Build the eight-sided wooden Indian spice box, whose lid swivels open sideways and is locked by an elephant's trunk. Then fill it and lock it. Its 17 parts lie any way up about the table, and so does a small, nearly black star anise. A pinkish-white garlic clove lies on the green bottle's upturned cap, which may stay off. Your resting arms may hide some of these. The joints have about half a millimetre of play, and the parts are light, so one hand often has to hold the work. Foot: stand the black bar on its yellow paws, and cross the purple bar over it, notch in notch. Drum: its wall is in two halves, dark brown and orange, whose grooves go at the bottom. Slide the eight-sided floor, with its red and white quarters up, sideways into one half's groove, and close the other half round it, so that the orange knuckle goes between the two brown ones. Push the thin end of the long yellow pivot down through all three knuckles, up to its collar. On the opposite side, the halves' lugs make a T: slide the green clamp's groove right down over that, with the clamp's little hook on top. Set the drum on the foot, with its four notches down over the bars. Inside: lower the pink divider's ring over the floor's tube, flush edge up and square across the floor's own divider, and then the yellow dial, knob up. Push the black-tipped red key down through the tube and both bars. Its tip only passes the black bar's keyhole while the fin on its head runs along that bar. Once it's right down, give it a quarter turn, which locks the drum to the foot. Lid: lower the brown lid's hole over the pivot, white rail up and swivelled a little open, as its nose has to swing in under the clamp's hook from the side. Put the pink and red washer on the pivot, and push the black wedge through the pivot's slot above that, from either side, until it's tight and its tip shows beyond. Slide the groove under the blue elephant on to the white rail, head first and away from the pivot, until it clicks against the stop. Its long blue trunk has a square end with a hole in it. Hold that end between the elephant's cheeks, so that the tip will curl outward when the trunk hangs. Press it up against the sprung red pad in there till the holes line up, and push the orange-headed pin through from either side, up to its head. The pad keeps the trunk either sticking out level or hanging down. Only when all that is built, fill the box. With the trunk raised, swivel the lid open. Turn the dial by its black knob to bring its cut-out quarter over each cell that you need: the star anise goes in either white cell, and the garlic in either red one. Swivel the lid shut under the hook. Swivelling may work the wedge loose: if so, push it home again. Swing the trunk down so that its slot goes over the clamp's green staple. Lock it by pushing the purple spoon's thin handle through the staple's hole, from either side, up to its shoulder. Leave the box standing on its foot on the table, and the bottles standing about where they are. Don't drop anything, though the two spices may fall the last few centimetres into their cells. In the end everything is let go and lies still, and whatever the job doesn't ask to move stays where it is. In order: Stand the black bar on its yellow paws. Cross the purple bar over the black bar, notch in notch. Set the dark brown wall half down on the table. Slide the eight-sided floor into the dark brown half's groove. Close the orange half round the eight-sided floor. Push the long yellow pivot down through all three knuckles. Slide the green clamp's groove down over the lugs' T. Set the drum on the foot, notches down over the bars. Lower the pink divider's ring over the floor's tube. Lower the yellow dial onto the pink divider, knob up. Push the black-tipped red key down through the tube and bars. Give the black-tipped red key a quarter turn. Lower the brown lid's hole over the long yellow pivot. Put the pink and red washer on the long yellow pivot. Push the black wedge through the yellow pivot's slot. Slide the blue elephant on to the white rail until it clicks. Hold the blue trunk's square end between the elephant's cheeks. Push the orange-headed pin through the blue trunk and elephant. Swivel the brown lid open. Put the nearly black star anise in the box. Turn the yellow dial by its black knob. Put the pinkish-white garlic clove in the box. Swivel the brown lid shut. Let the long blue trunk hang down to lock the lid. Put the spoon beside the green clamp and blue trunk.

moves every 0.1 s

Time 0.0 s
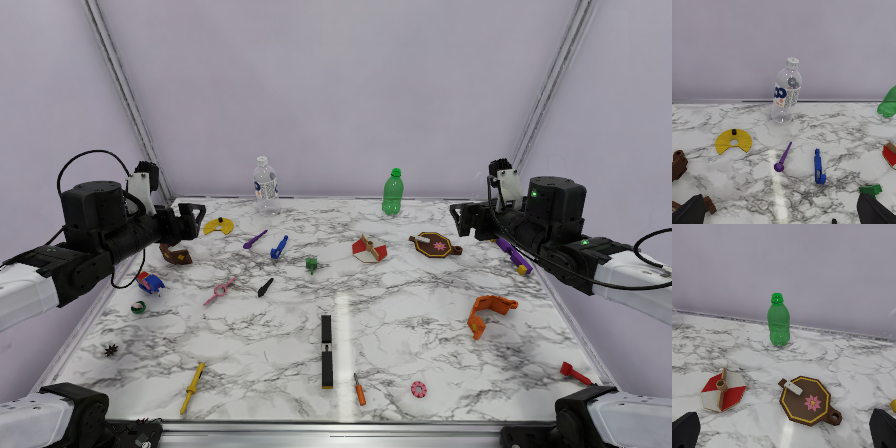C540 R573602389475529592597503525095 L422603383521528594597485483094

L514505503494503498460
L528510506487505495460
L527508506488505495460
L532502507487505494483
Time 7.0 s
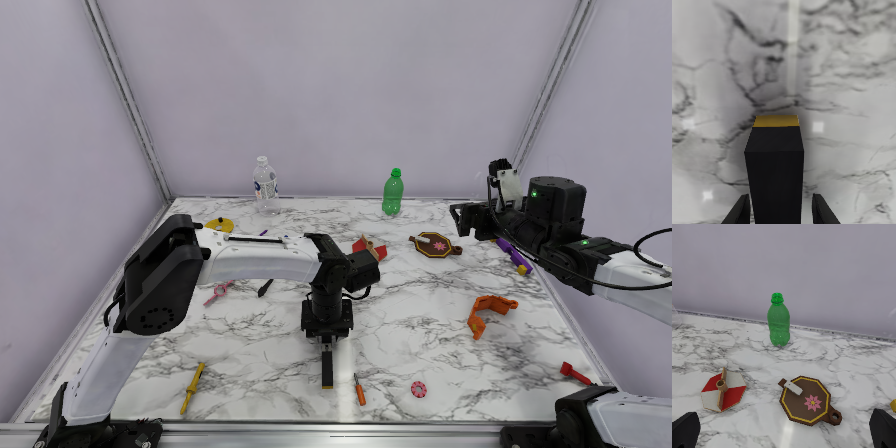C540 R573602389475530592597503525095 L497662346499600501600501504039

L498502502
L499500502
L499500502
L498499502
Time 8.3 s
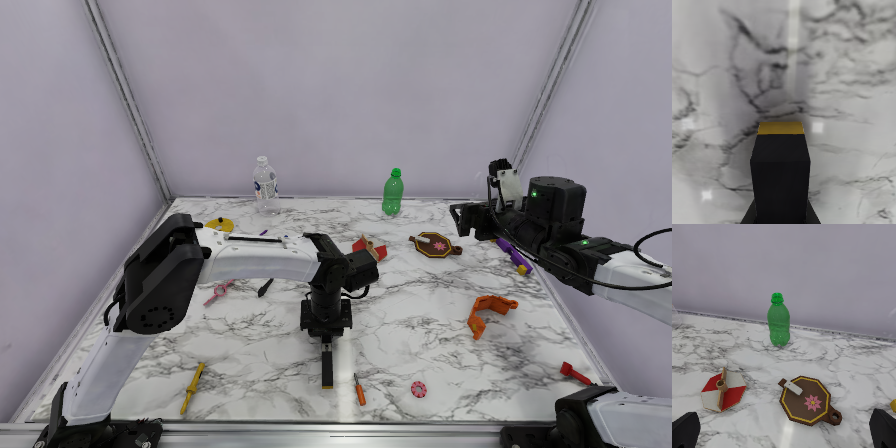C540 R573602389475530592597503525095 L497663346499600501600501504022

L500500499500500500491
L500500499500500500491
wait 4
L500488500500497500490
L499476501500495500490
L499476504500488500490
L500476507500481499490
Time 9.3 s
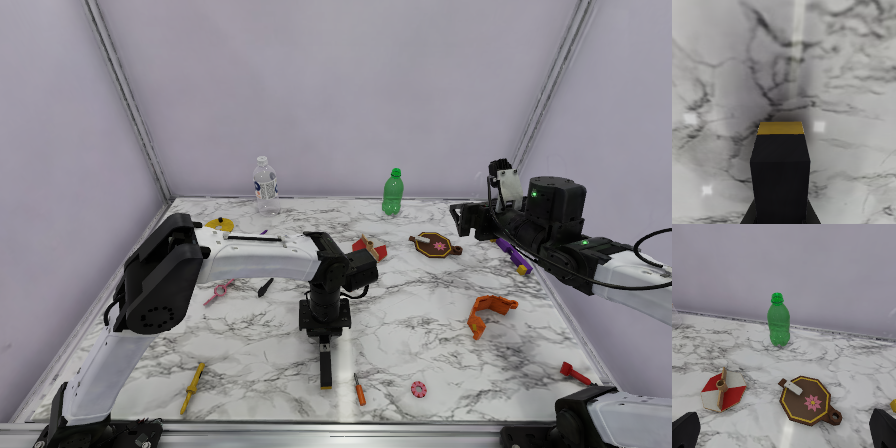C540 R573602389475530592597503525095 L495662346497600500600503509022

L504478512501476498490
L504481514502472497490
L504484516502471497490
L503488515501470498490
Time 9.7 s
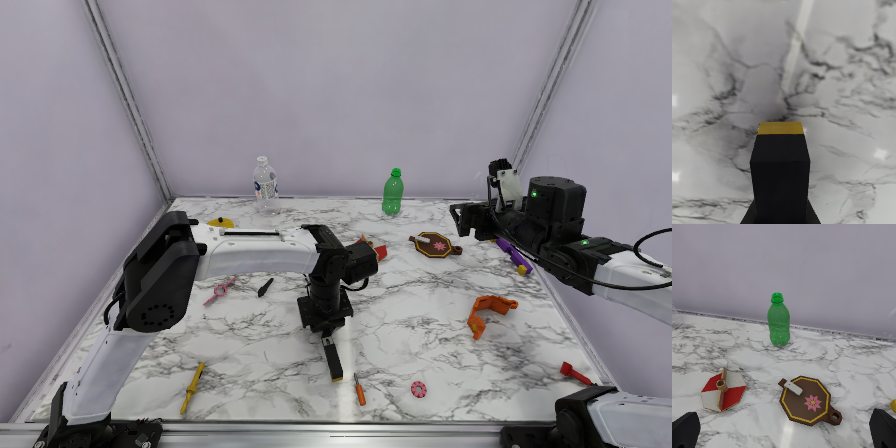C540 R573602389475530592597503525095 L495659348498600500595502531022

L503489515501470498490
L504490516501470498490
L502492515501470498490
L502493515500470498490
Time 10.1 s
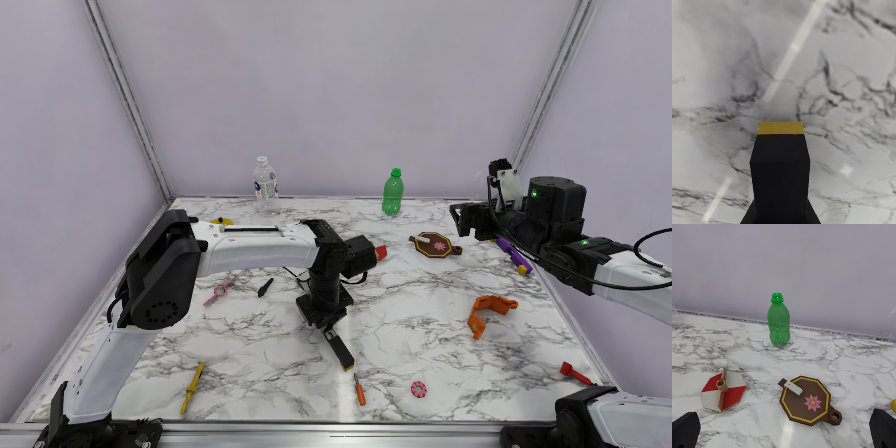C540 R573602389475530592597503525095 L495659350498600500584501554022

L502496513501477498490
L504499511501483498490
L504501509501488498490
L505503508501491498490
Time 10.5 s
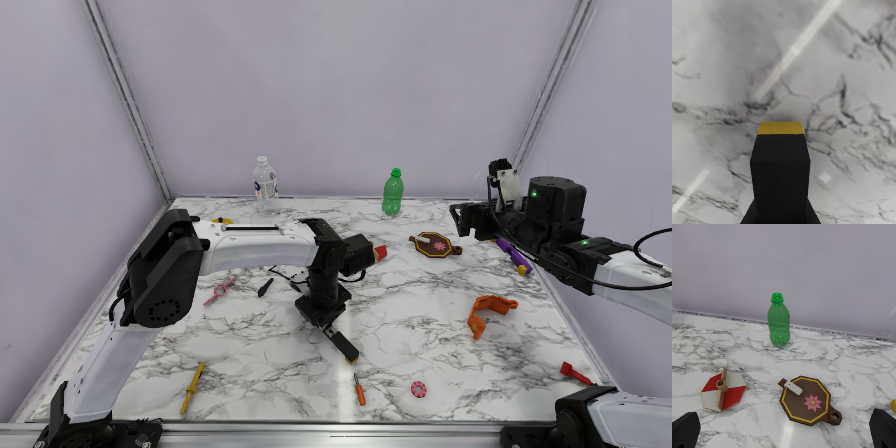C540 R573602389475530592597503525095 L495659352498600500575502566022

L505505508501492498490
L504504508501494498490
L503503507501495499490
L502501506501496499490
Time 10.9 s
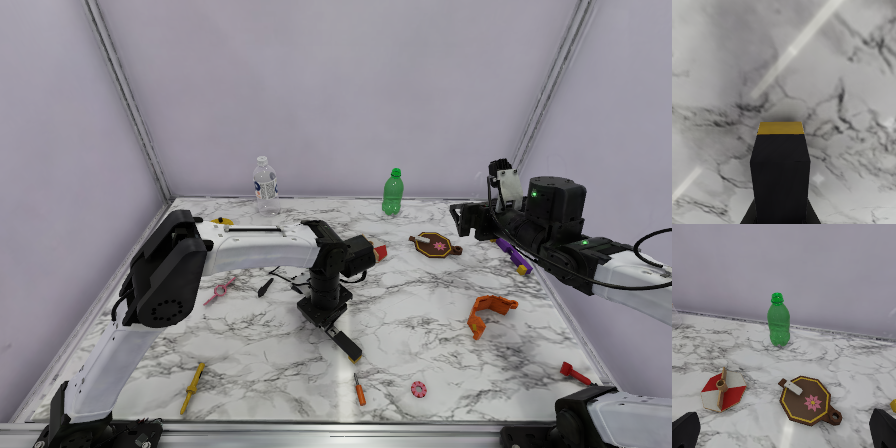C540 R573602389475530592597503525095 L496661352499600500573501569022

L501500505501497499490
L501500505501497499490
L501499505
L500499505
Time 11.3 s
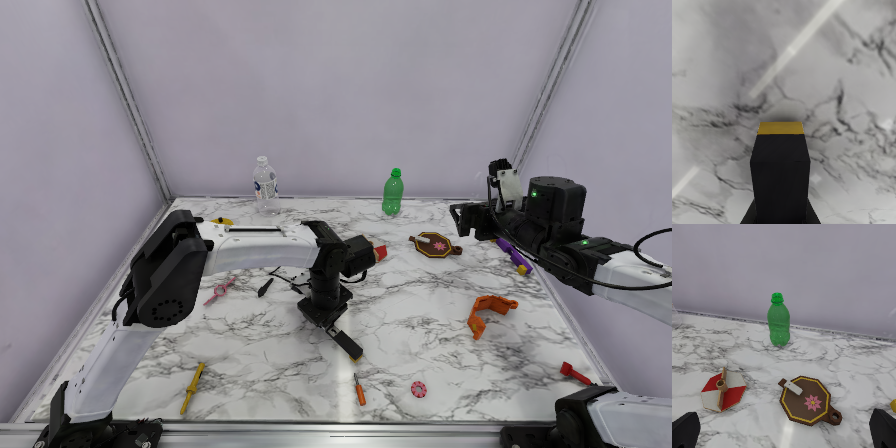C540 R573602389475530592597503525095 L496661353499600501572500570022

L500499504
L501499503
L501499501
L502499501
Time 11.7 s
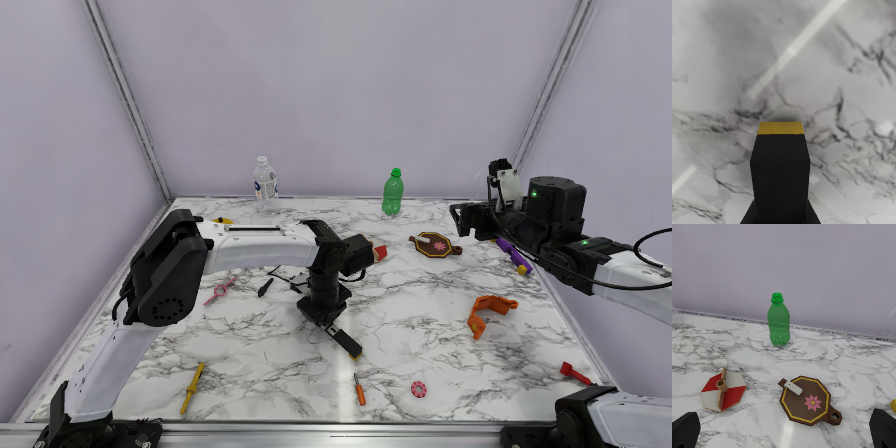C540 R573602389475530592597503525095 L496661354499600501570500571022

L502499501
L502499500
L502498500
L502498500
L502498500
L502498500
L502498500
L502500501
L501501503
L501504503
L500506503
L500506502
L499505501
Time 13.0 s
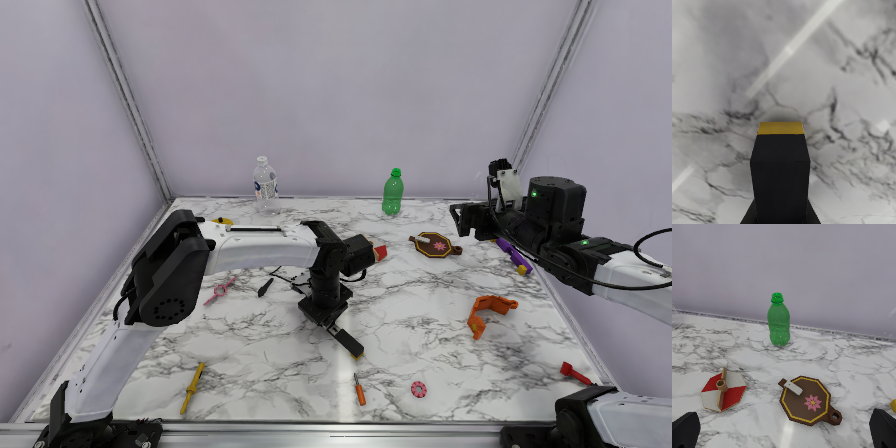C540 R573602389475530592597503525095 L496662354501600501570499571022

L498504501
L497504500
L497503500
L497503500
L497503500
L497503500
L497503500
L497502499
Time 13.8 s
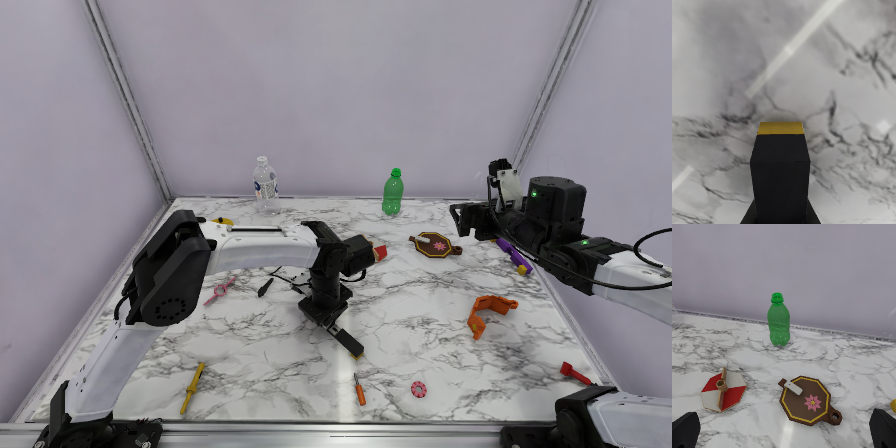C540 R573602389475530592597503525095 L496662354501600501570499571022

L498502499
L498502499
L498501499
hold
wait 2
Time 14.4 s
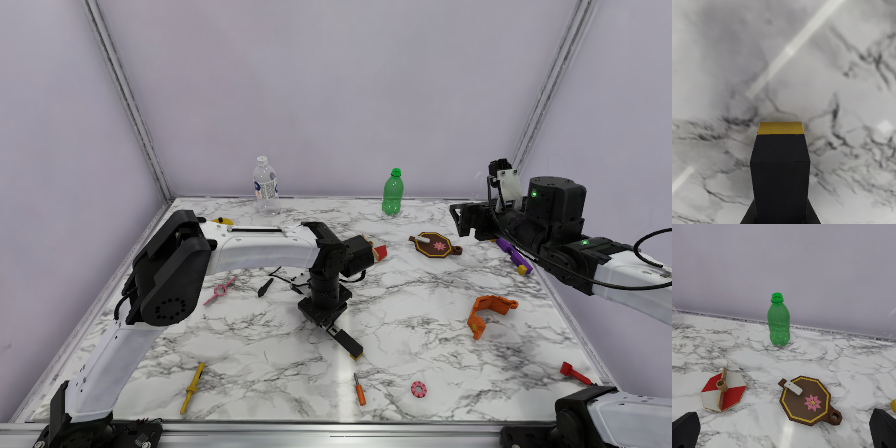C540 R573602389475530592597503525095 L496663354500600501570499571022

L499500499499500501521
L499500499499500501521
L499500499499500501517
hold
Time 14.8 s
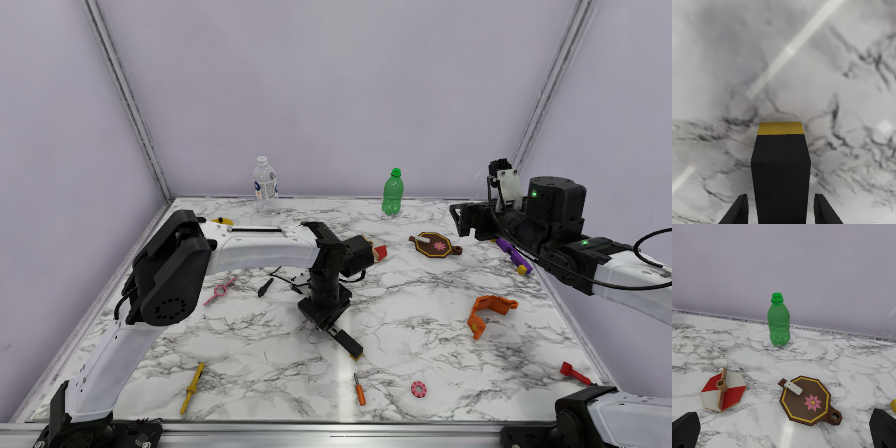C540 R573602389475530592597503525095 L496663354500600501571499571041

hold
hold
L500499500
L502497501
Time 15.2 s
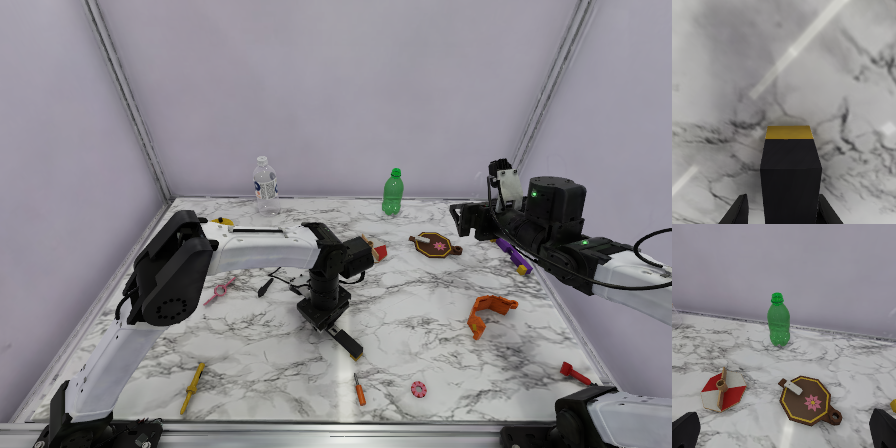C540 R573602389475530592597503525095 L495663354498600500571501571041

L503496501
L504496502
L503496502
L504496502
L504496502
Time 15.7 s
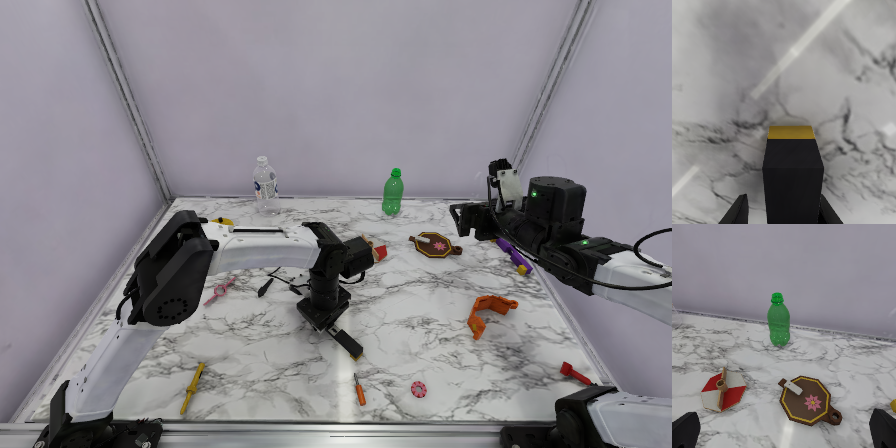C540 R573602389475530592597503525095 L495663354498600500571501571041

L503496502
L502498501
hold
hold
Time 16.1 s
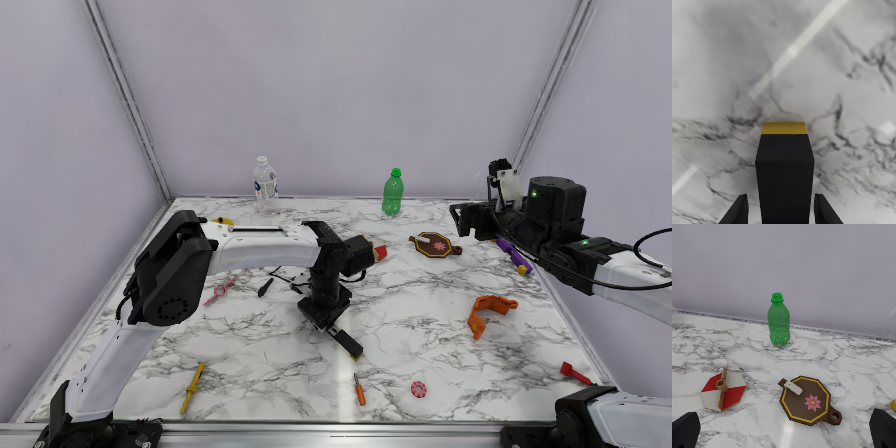C540 R573602389475530592597503525095 L496663354499600500571501571041

R507504513495501496460 L501494500
R514508526490503492460 L501489500
R513507526490503492460 L500488500
R518503530490503491478 L498483500500501499500
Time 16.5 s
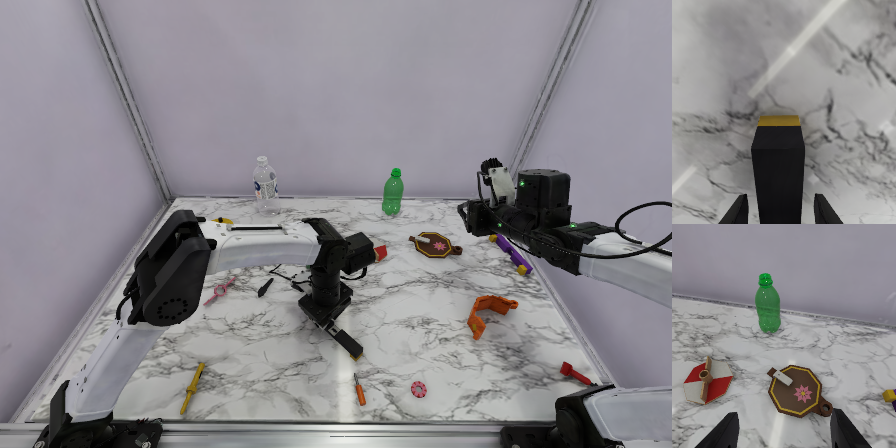C540 R575607396479541589597500523044 L496661354499600500571500571041

R519502529490502491484 L496478500500502499500
R519501528490501492500 L496476501
R522507529488501491500 L491467506503507496500
R523512526486500491500 L484461509505512494500
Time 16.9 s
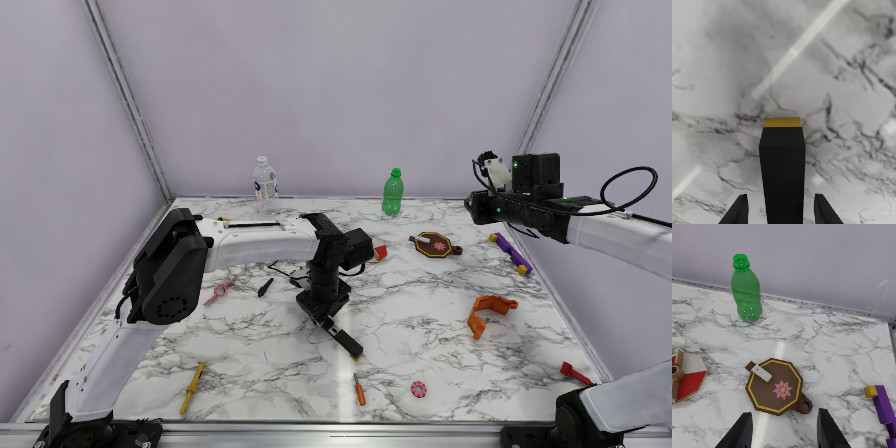C540 R581610405485552584598495520034 L494658356499600500573501569041

R522510525487500492500 L482459510506514493500
R525514524486500493500 L477459510507516493500
R526517522485500493500 L476464510508518493500
R526516521485500494500 L477472508507519495500
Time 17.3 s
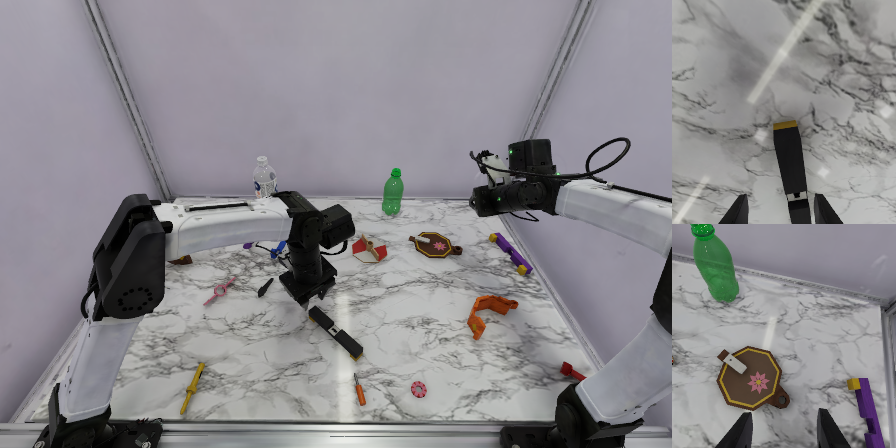C540 R588616413491565576598491520034 L487647359504600505581494559041

R529519520485499494500 L477474509508520495500
R530521516484499495500 L478474509509520495500
R530522515484499496500 L476475507510520495500
R531523513484499497500 L476474506511520495500
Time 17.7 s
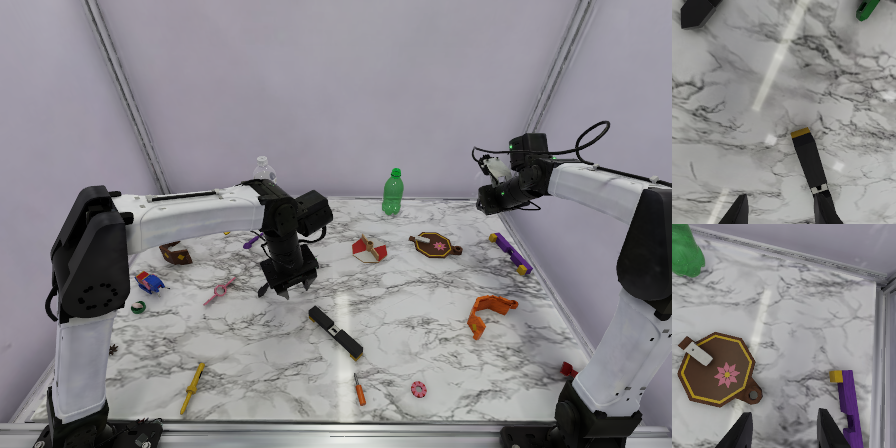C540 R598625420495576565597489520034 L479641361508599508589489544041

R531525510484498498500 L477474507512520495500
R531525508484498498500 L478476507512520495500
R532527505483498499500 L477479506512520496500
R532527503483498500500 L476481505512520497500
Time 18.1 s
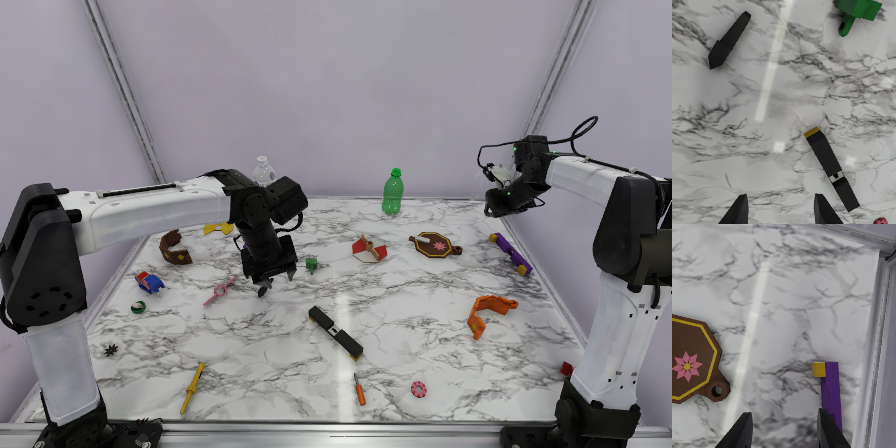C540 R607634425497585552597491521034 L471635363513598515595484527041

R531528500483498500500 L477482504513519497500
R532529496483498501500 L477482503513519497500
R531530493483498502500 L477483503514519498500
R530529492484498503500 L478484503514519498500
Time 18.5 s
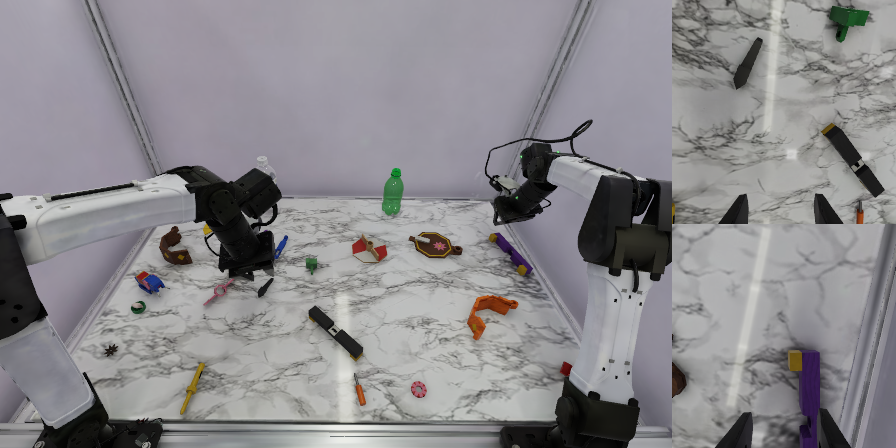C540 R618644426497592538597494522034 L462630363517596521598481510041

R527532492485498504500 L475485502516521500500
R523535492486498504500 L471486501518522500500
R514525492490498504500 L479489501515518500500
R506513492493498503500 L478489501516519501500
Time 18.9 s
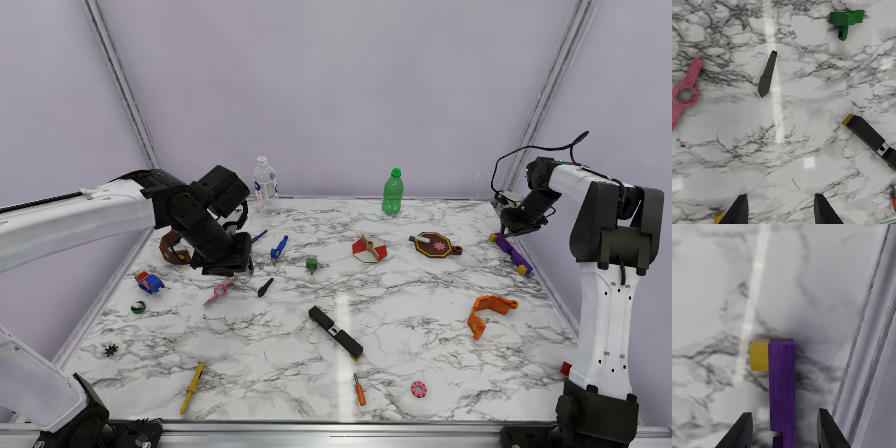C540 R625656425495596526597499523034 L453627362520594528598482492041

R500499494497498502500 L479490501518520502500
R499492498 L482496501514516502500
R500492499 L482494500515516503500
R500491500 L486493503516515502500
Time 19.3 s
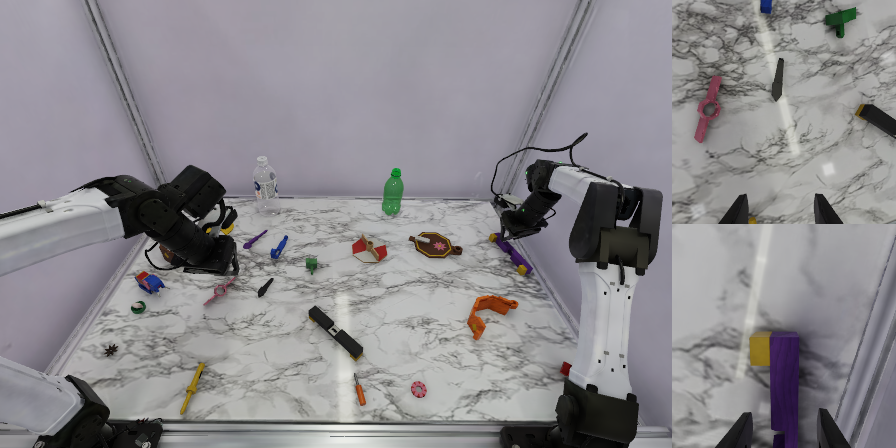C540 R625657424494597524597500524034 L446625361522591535596486475041

R500492500 L484497501515515503500
R501494500 L488497502512511502500
R501498498 L492495503512510502500
R501500498 L494498503511509502500
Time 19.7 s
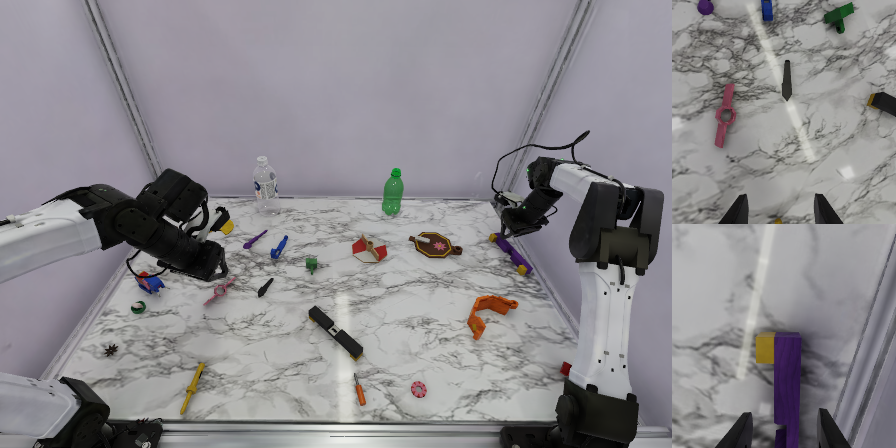C540 R624655424493597525597501525034 L441624359523589539593492464041

L492500502510508502500
L492499503510507502500
L493498504510507501500
L493499504510507501500
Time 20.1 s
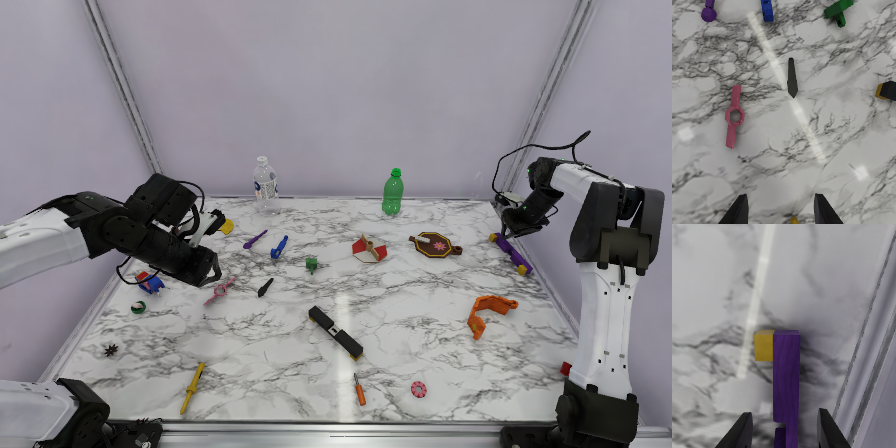C540 R625655424493597524597501525034 L438624358523588542591496458041

L494499503510506501500
L497498504508505500500
L501498505507503500500
L502499506506502499500
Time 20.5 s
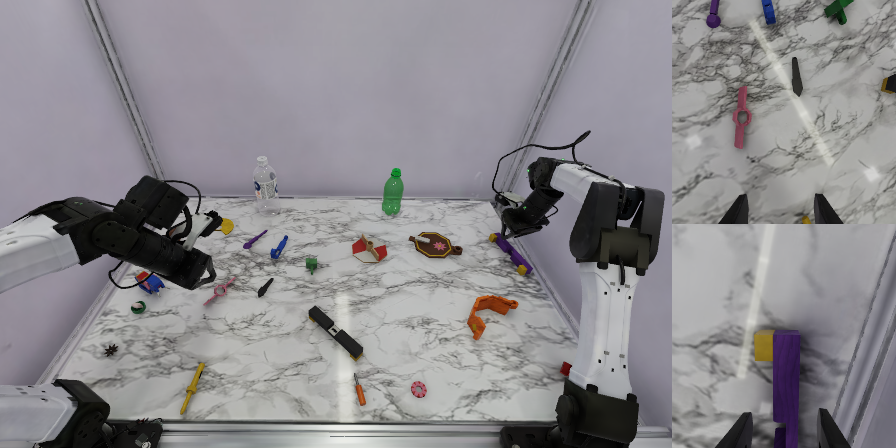C540 R625655424493597524597501525034 L436624358523586544589500454041

L502500506505501499500
L502500505505501499500
L502499505504500499500
L502497504503500499500
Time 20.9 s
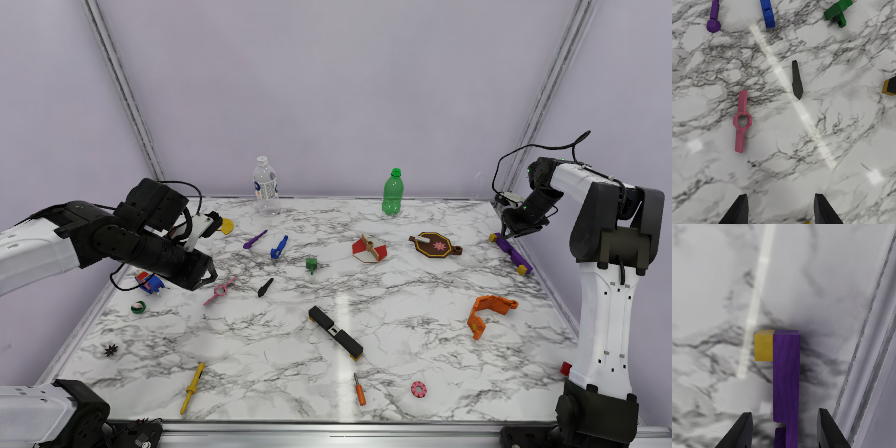C540 R625655424493597524597501525034 L437624359524585546589500454041

L502497503
hold
hold
hold
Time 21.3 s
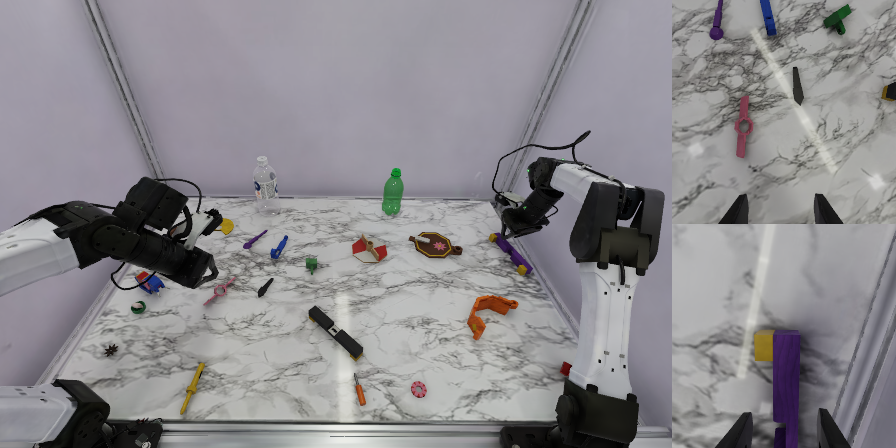C540 R625655424493597524597501525034 L437624360525584548589501454041

hold
R499507504
R497513506
R496517508
R495518507
R496522505
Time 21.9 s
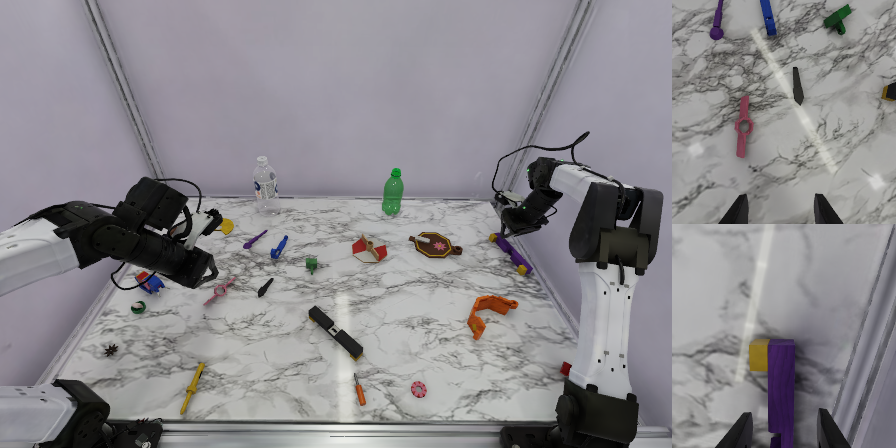C540 R625656426493596526597500525034 L437624360525584548589501454041

R496522503
R496521503
R496521503
R495522502
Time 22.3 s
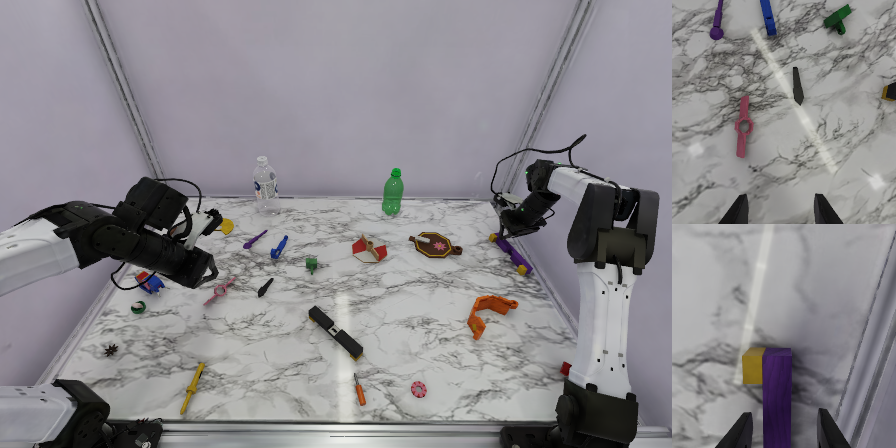C540 R625658427493596527597500525034 L437624360525584548589501454041

R494525501497500501500
R494523500497500501500
R494520499497500501500
R494518498497500501500
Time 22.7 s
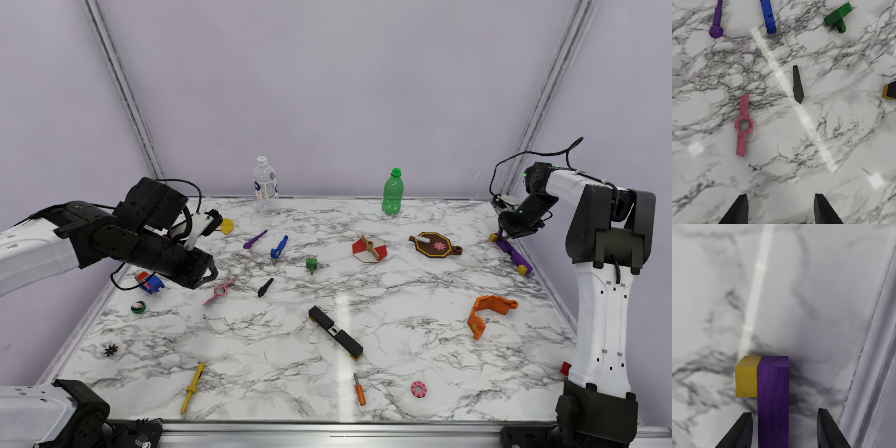C540 R626660428493596528597500524034 L437624359524585548589501454041

R494517497496500501500
R493517497496500501500
R494516496496500501500
R495510497
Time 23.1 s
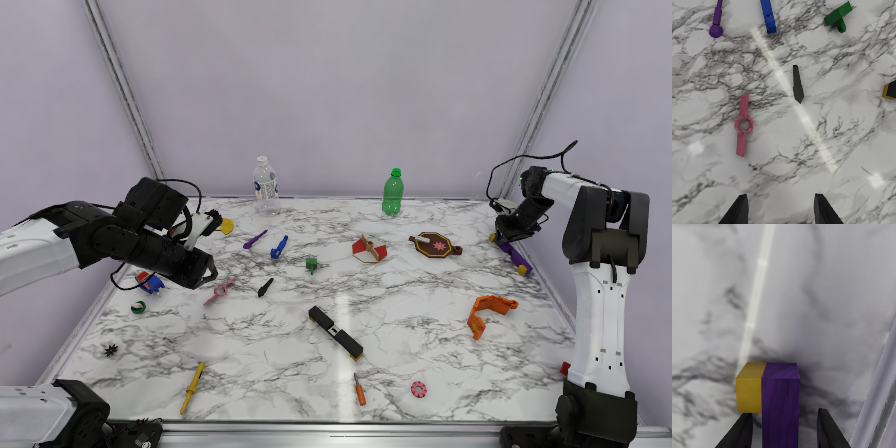C540 R624663428493596525597501525034 L437624359524585547589501454041

R498503498
hold
R501500498
R501500498
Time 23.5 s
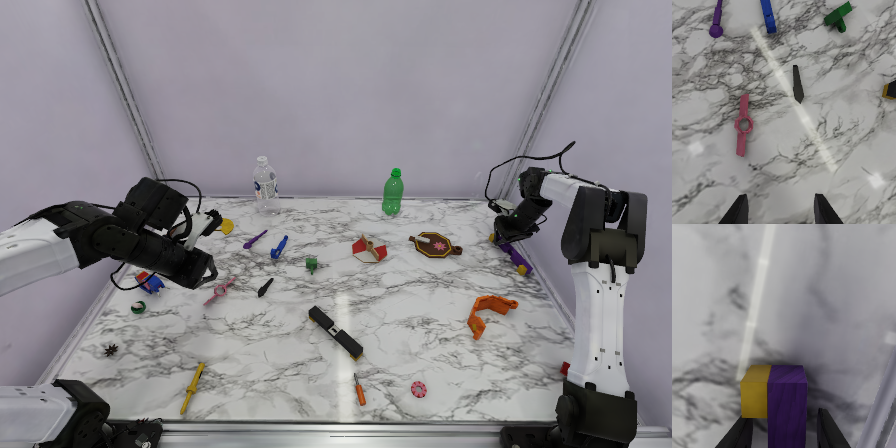C540 R624664428492597525597501525034 L437624359524585547589501454041

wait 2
R501498500
R502498500
R501498500
R501498500
hold
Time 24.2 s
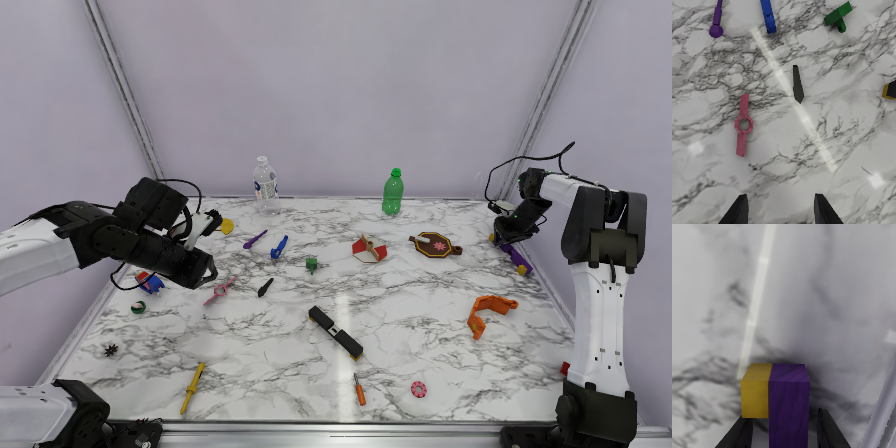C540 R623664427492597524597501525034 L437624359524585547589501454041

R501498500500500500475
R500498500500500500475
R500498500500500500485
R500498501500499500492
